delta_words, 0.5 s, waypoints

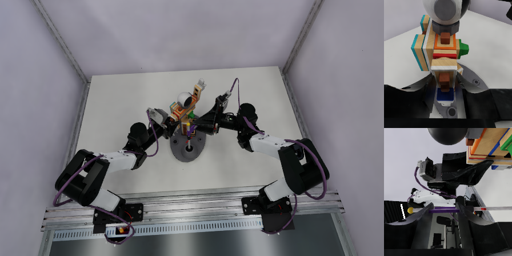R 10 739 452, -97 -1 23, 1 99 11, 43. L -83 815 517, 66 3 75, 75 0 -66, 31. Camera 974, -1 86 51, 100 1 0

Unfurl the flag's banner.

R up 8 near 3 ccw 1 close 43 L right 0 cw 1 close 4
